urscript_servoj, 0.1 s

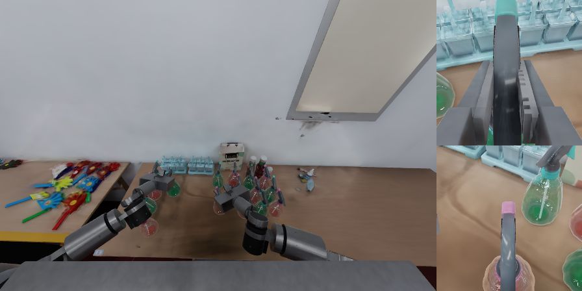R joints 118 -103 17 71 -21 -55 -121, 467 -23 251, 72 38 -58, 46 -89 0, 78. L joints -95 -81 139 -96 32 52 -52, 567 285 241, 81 -15 -57, -19 -98 -2, 12. Torso joints 85. Base. Camera 77 0 895, 75 0 -66, 0 -100 0
servoj([2.0638, -1.7906, 0.2906, 1.2311, -0.3701, -0.9682, -2.1033]) # right
rq_move(0) # right
servoj([-1.6560, -1.4136, 2.4197, -1.6735, 0.5506, 0.9021, -0.9016]) # left
rq_move(215) # left
set_torso([0.085])
set_base([0.000, 0.000, 0.0000])

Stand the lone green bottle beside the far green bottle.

rq_move(4) # right
servoj([-1.7703, -1.4627, 2.3782, -1.4829, 0.5075, 0.8252, -0.9060]) # left
rq_move(255) # left
set_base([0.000, 0.000, -0.0005])
